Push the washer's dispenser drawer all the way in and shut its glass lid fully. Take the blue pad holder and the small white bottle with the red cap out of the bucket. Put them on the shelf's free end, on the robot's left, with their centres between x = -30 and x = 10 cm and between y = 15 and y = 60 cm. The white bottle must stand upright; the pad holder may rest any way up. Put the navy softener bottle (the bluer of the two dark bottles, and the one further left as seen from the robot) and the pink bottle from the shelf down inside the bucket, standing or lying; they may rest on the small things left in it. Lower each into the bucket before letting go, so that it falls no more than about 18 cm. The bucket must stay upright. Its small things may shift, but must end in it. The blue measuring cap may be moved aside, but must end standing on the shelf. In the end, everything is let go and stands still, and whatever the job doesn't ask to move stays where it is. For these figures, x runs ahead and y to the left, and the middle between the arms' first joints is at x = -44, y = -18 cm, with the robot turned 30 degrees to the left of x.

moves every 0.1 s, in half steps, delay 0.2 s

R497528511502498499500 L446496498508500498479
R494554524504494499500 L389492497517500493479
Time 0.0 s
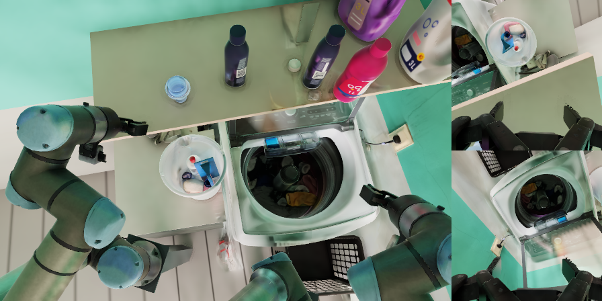C572 R596677282516587546405501532088 L434681332512589544404498529087

R487596543508490500488 L348492491523498494478
R486618554510488499488 L350494489525498493494
R483638560513486501480 L354512488528498495500
R484640562512486499491 L356528487532500495500
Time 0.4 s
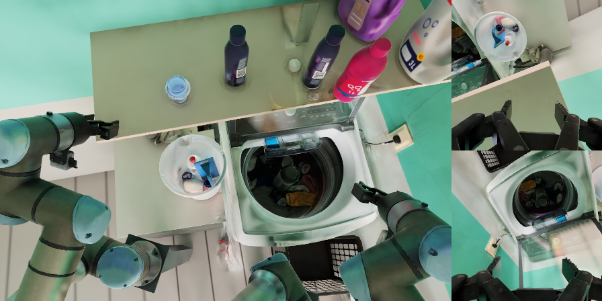C572 R595689287515586549404500528082 L415680331514584552404499528065

R484640562513486501483 L392574492532504495500
R482642563510486499491 L422606494532508495500
R483642560511486501484 L480636503529514492500
R481642561510486499491 L515638508525516493500
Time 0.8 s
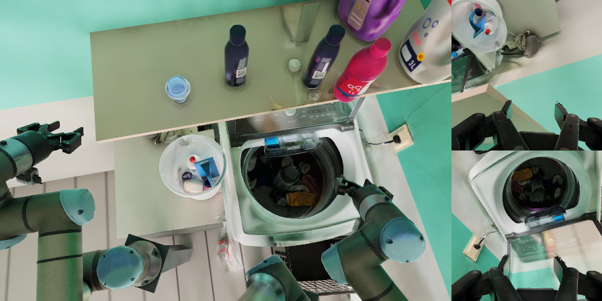C572 R592714299510582557402499519064 L391688329517571568404496528065

R483642560513486501484 L563632518520520490500
R482642563512486499491 L581620524518520491500
R481642561513486501484 L604604532513524488500
R481642561511486501491 L613594534511524489500
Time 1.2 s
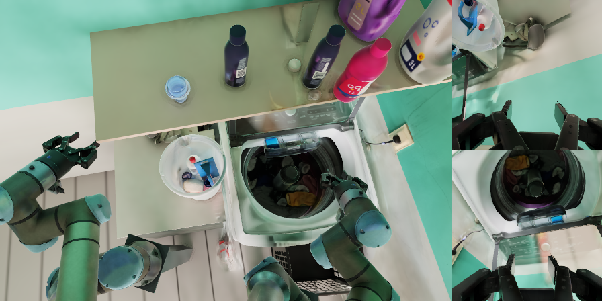C572 R589740310505577564401498510047 L395713331528559576407496538065

R481642561511486501484 L625576541508524490500
R481644561510486499491 L631566541508522492500
R482642563512486499484 L635550548506522492500
R483642560512486499491 L636544550506522492500
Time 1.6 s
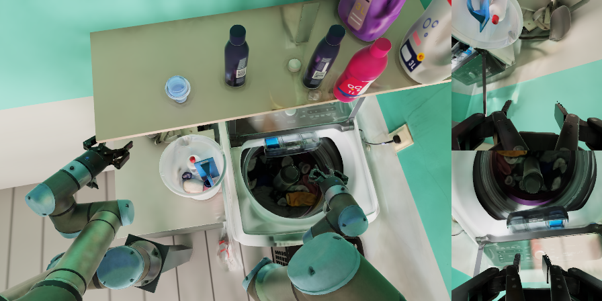C572 R586767321499572569400498501031 L417729338543550575414498551065

R481642561513486501484 L636532557506520492500
R481642561511486501491 L636528558506518492500
R483640560511486501485 L637524560506516492500
R485636558508488500493 L637524560506516492500
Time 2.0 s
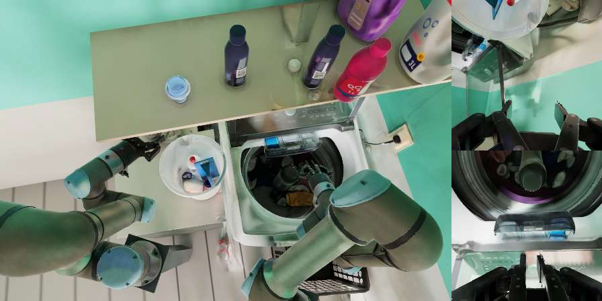C572 R583793333493567574400499492015 L442736348555545570422500562065

R485628552508490498490 L635520563506514492500
R486620549506494498500 L636518565506512492500
R489608544 L633516570505510495500
R491602544 L630516573503510497500
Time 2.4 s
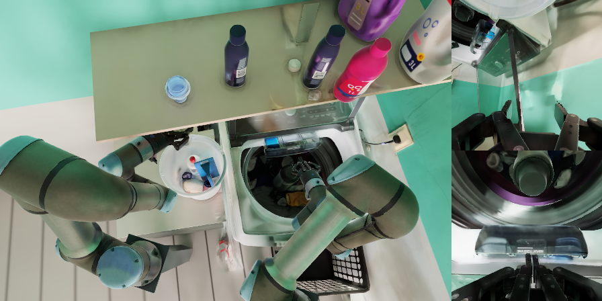C572 R581814342488563577401500485004 L463740357563540566427501569065

R490568546 L610516570499510498500
R489540553 L595518561498508501500
R489510553 L564516545
R490506548 L548512533
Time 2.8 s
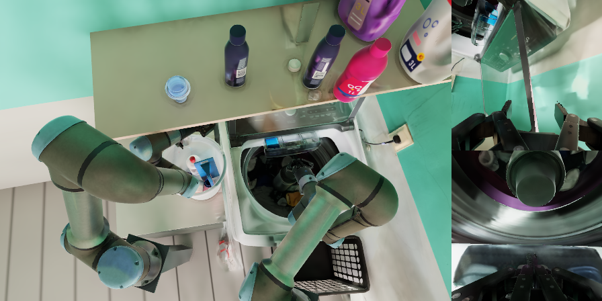C572 R579833350488562578401500484000 L487743370569537563432501573065

R490500546 L521506517
R493498550 L510504508
R494496547
R493498543
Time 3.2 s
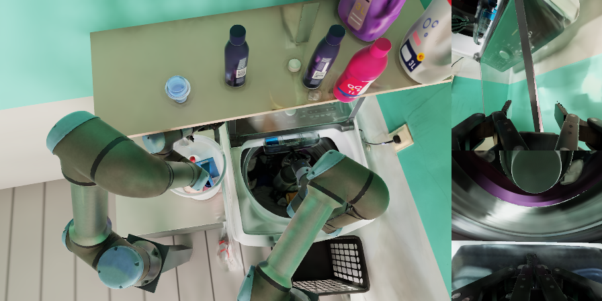C572 R577835359488562578401500484000 L497745377570537561434502575065

R495496526
R497496513
R500498500
hold
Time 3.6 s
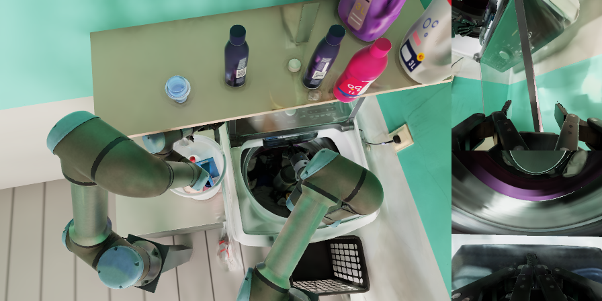C572 R576834367488562578401500484000 L497745377570538561434502575065

R501498502
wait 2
R501500502
R501500504
hold
R499500502
hold
R499500502
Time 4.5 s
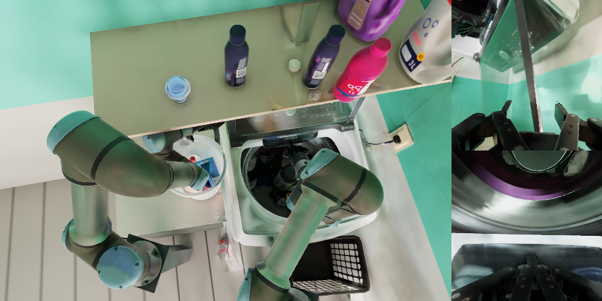C572 R576834368488562578401500484000 L497745377570538561434502575065

hold
R499500504
hold
hold
R501500502
R499500504
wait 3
R501500502
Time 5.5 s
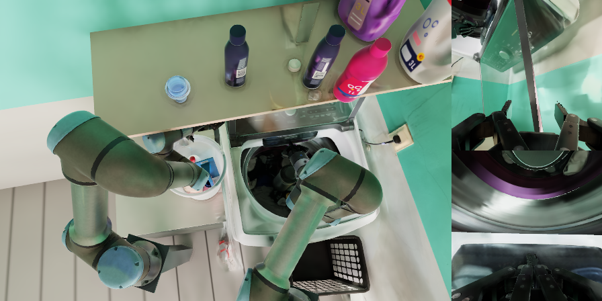C572 R576834368488562578401500484000 L497745377570538561434502575065

hold
R499500504
R500500500
hold
R499498498
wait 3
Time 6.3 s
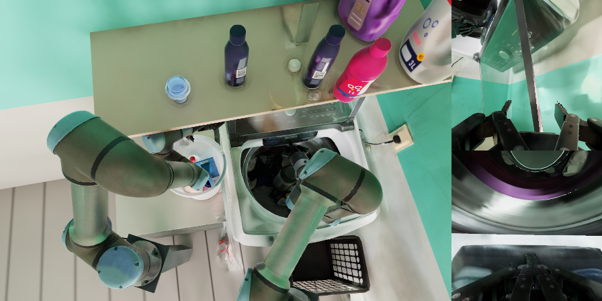C572 R576834368488562578401500484000 L497745377570538561434502575065

hold
R504486478 L518508514498502501500
R511472456 L535518528
R524440429 L550526540498502501494
R532416421 L553530542500500500494
R545390430 L542520524502502501489
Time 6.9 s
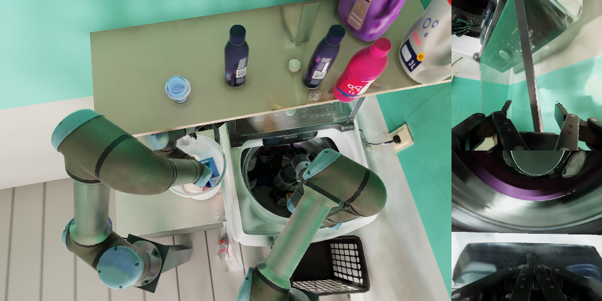C572 R576832365488562578401500484000 L499746380570538560434502575065

R552380447 L528510503504504501494
R558374463502500501500 L512498482509506502491
R558372468 L508496477509506502500
R559372472 L504494470511506503495
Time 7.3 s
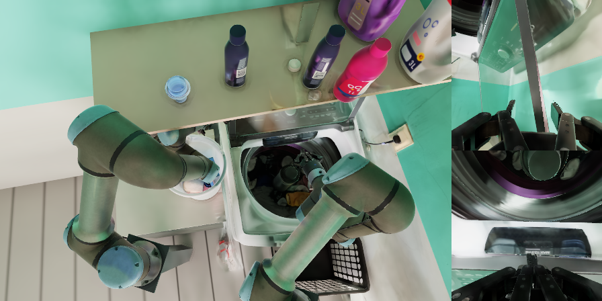C572 R585811352488561578401500484000 L507750384571537560435500576054

R558370470502500499500 L507494465509508504500
R560372469 L509492458514508505500
R558372470504500501500 L510492454514510505500
R559372472 L511492447516510504500
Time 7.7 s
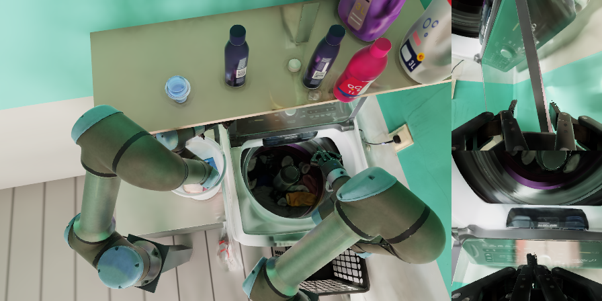C572 R595790347487560579401500484000 L508749380572535560438495578050

R559372472 L511492443516512506500
R558372470 L513494434521514507494
R558372470502500499500 L512496430523514508494
R559372472 L514500428523514508494
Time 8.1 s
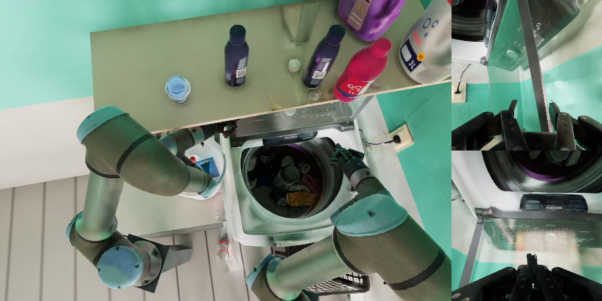C572 R607763341487559580401500484000 L509748370575531558443484581049

R559374474504498501500 L514504428521514509500
R545390492 L512508428522512511500
R534406510 L510512429522512511500
R512440528 L510516431522510513500
